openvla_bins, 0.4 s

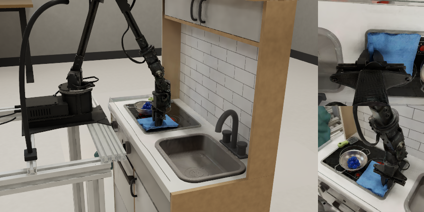R -2 51 1117, 0 94 34, -38 -31 87, 9. Camera 513, 1 -94 -34

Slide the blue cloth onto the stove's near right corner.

129 130 128 128 127 126 113
